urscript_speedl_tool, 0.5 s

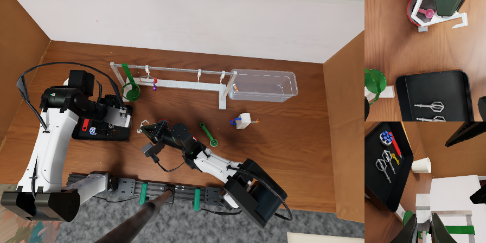R -140 685 218, -90 21 37, -12 -96 26, 11. L -228 641 246, 35 92 17, -20 25 -95, 91. Camera 871, 1 94 34, 100 -1 0

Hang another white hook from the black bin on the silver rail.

speedl(in_tool([-0.143, 0.076, 0.011, -0.31, -0.83, 1.27]), a=5) # right
rq_move(255) # right
speedl(in_tool([-0.270, -0.055, 0.001, 0.72, 0.24, -1.12]), a=5) # left
rq_move(1) # left
